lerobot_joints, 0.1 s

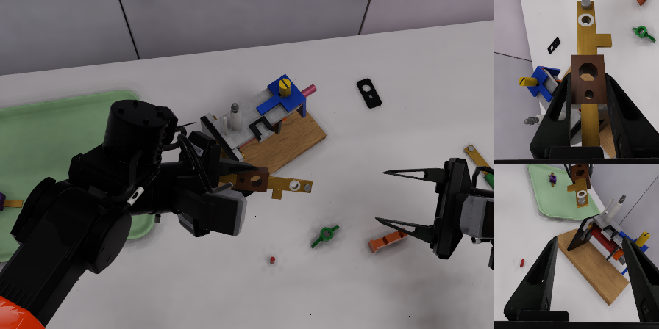R joints 7 80 -41 -22 63 -41, 265 -155 231, 33 94 -6, 87 -28 39, 54. L joints -32 107 -100 34 -35 75, 315 18 226, 16 -83 -53, -74 25 -62, 26. Camera 71 47 912, 36 -5 -93, -14 -99 0
{"right_j1.pos": 7.2, "right_j2.pos": 80.0, "right_j3.pos": -40.5, "right_j4.pos": -22.5, "right_j5.pos": 62.8, "right_j6.pos": -41.2, "right_grip.pos": 58, "left_j1.pos": -32.5, "left_j2.pos": 106.5, "left_j3.pos": -99.6, "left_j4.pos": 34.1, "left_j5.pos": -35.3, "left_j6.pos": 75.4, "left_grip.pos": 28}

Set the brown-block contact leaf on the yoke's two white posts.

{"right_j1.pos": 3.7, "right_j2.pos": 75.4, "right_j3.pos": -33.8, "right_j4.pos": -32.1, "right_j5.pos": 58.9, "right_j6.pos": -29.9, "right_grip.pos": 58, "left_j1.pos": -30.7, "left_j2.pos": 108.6, "left_j3.pos": -102.6, "left_j4.pos": 33.3, "left_j5.pos": -35.0, "left_j6.pos": 66.3, "left_grip.pos": 0}
